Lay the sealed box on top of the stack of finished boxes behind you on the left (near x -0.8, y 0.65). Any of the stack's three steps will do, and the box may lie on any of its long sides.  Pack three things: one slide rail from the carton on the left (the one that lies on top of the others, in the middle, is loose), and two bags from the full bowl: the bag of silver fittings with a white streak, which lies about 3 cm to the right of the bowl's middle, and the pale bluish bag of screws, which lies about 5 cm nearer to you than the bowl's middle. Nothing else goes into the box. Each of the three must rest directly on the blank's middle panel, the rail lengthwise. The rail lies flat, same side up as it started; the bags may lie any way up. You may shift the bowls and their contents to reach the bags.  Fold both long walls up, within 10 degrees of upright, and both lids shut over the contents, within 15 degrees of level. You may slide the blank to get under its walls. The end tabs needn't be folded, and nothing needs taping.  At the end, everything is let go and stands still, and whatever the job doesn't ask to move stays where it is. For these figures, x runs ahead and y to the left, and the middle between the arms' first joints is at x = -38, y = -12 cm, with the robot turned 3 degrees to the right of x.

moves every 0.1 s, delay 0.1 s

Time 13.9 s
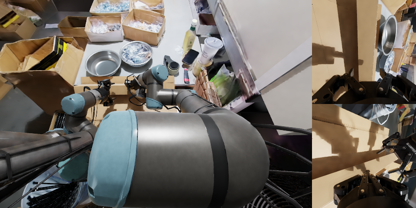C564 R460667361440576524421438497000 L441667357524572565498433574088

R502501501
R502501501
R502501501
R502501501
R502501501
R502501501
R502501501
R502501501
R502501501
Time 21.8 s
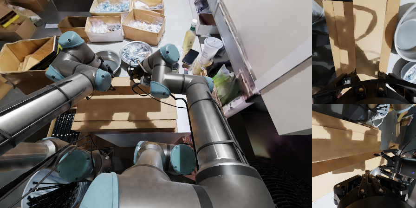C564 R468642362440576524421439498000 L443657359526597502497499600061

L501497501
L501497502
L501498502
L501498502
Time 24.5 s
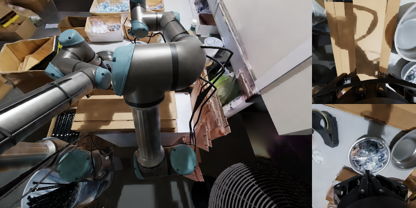C564 R473644447489593535404498473000 L443656359526597501497500600061

R499501507
R500500504
R500500502
hold
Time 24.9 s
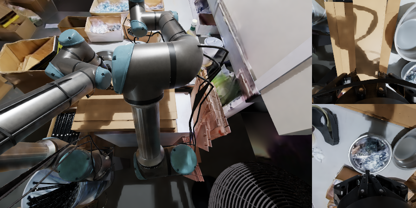C564 R473644449490593536404500473000 L443656359525597501497500600061

hold
L497499501
L487497502500497500490
L472495504500494500490
L453491505500489500490
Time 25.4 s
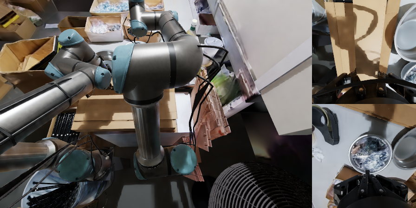C564 R473644450490593536404500473000 L442656359525597501496500600061

L433488505500484500490
L413484502500480500490
L395481496500475499490
L380478487500472499490
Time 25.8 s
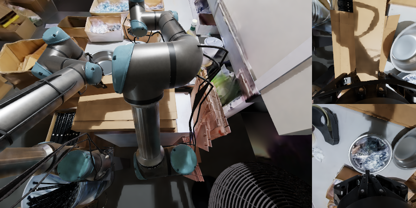C564 R473644450490593536404500473000 L425653360525597504482500598061

L368475475500468500490
L396480477500475500490
L390479466500473500490
L386477453500470500490
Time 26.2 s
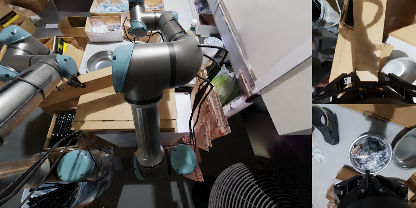C564 R473644450490593536404500473000 L396647356524597510459500591061

L409482459500476500490
L400479445500472500490
L396477430500470500490
L417481440500476500490
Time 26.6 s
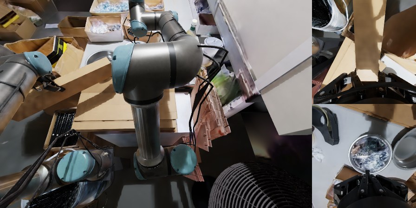C564 R473644450490593536404500473000 L371643345521597515439500580061

L412478425500472500490
L413476411501470500490
L432481426501476500490
L432478412501473500490
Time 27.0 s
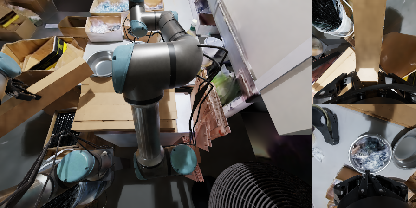C564 R473644450490593536404500473000 L350637327516597520422500563061

L437477401500471500490
L439475388500468500490
L454480409500475500490
L461480405500475500490
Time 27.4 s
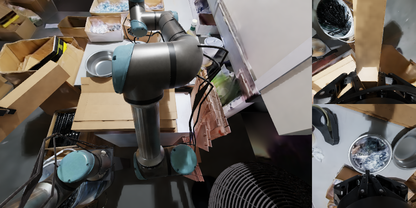C564 R473644450490593536404500473000 L334632304511597523410500543061

L470481405500475500490
L475481403500475500490
L481481405500476500490
L488483415500478500490
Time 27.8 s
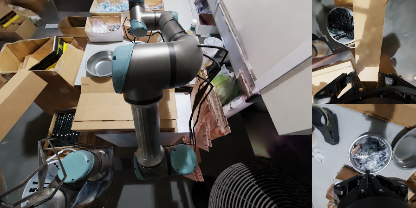C564 R473644450490593536404500473000 L327628282506597525403500524061

L493486430500482500490
L497489449500487500490
L498493467500492500490
L499496481500495500490
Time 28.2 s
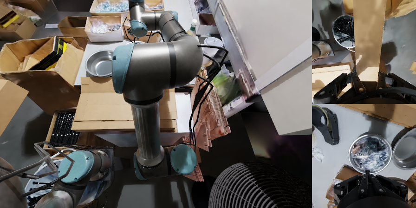C564 R473644450490593536404500473000 L325624266503597525400500510061

L500498490
L500499495
L500499498
hold
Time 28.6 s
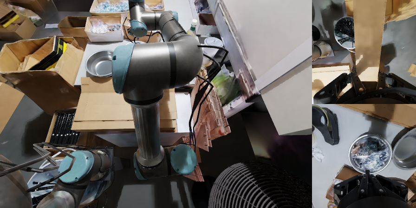C564 R473644450490593536404500473000 L325624263502597525400500508061

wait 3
L497501497
L490502487
L478506470500499500490
L466510448499497500490
L455516423499496500490
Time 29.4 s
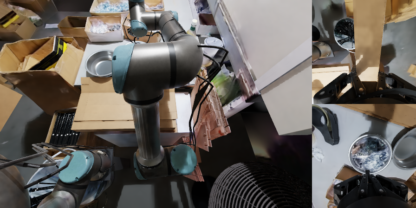C564 R473644450490593536404500473000 L322624259502597525400500507061

L448522396498494500490
L447531369498493500490
L460526391498495500490
L466533372499494500490
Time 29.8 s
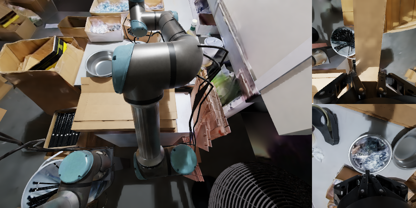C564 R473644450490593536404500473000 L309629234500597524400500502061

L479526405499496500490
L485535379500495500490
L496544354500494500490
L500538377500495500490
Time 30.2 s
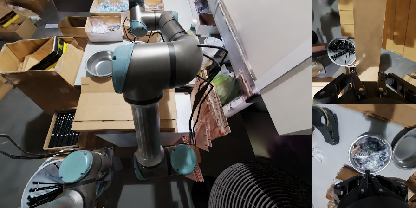C564 R473644450490593536404500473000 L303636207499597523400500497061

L514548356500494499490
L514537393500496499490
L529546374501495499490
L525536405501497500490
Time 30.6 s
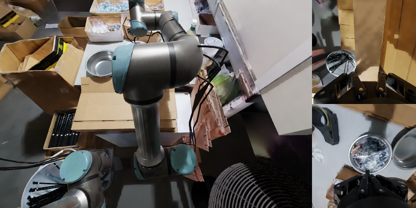C564 R473644450490593536404500473000 L305646176499597523400500493061

L540546386501496500490
L555553375501495500490
L547544399501496500490
L558548395501496500490
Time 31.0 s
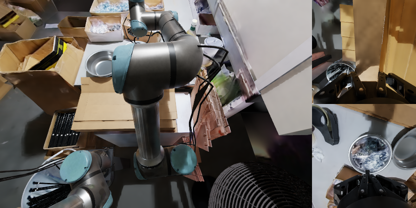C564 R473644450490593536404500473000 L314657148498597524401500489061

L562547404502496500490
L562545413502497500490
L553538431502497500490
L537527454
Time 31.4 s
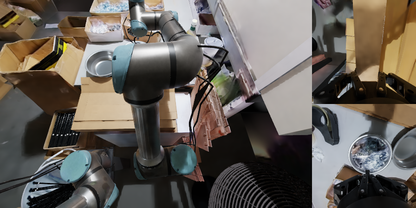C564 R473644450490593536404500473000 L328667126497597525401500486061

L523517473
L512510486
L506505494
L502503498
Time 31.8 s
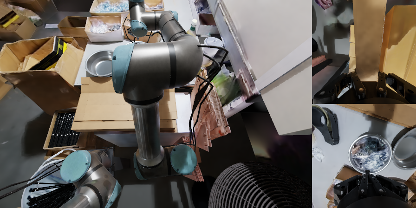C564 R473644450490593536404500473000 L334671119496596526401501485061

hold
L498500502
L497499503
L497499503
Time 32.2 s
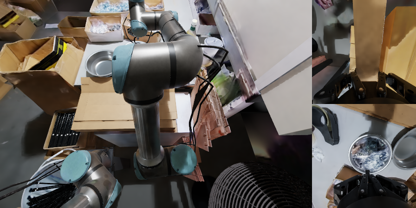C564 R473644450490593536404500473000 L334672119497596526401501485061

L498499502
L499499502
hold
hold
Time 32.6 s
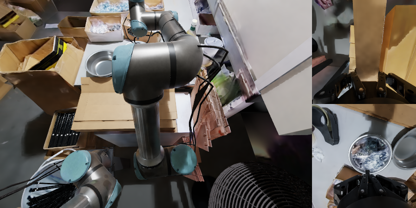C564 R473644450490593536404500473000 L333672119497596526401501485061

L501498500
hold
hold
hold
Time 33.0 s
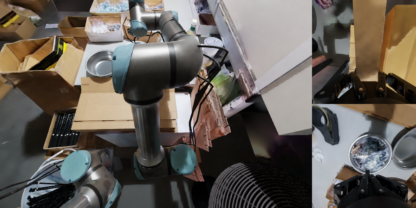C564 R473644450490593536404500473000 L334671120497596526401501485061

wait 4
L498523499
L497565499
L498587500500499500490
L499579501
L499557502
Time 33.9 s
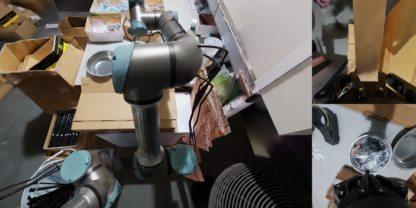C564 R473644450490593536404500473000 L333685119496597526401500485061

L500533502
L500518502
L500510502
L500505502
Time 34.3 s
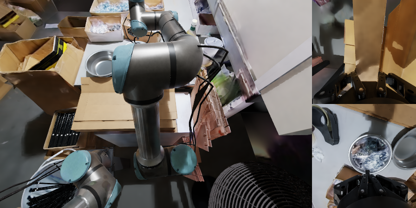C564 R473644450490593536404500473000 L333693119496597526401500484061

L499502501
hold
L499498500
L500497500
